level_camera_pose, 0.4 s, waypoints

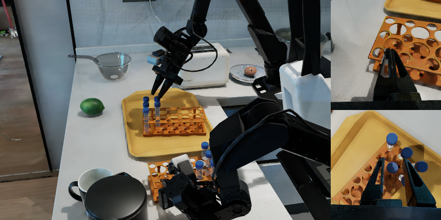R -26 511 963, -48 75 -45, -69 0 73, 25. L 1 591 628, -46 30 84, 88 4 47, 0. Camera 658, 0 51 86, 100 0 0
R493628491452575455431500573025 L500648407454530584588504547000

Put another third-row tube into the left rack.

R494637491452575455432500573024 L502651407455533583588500548000
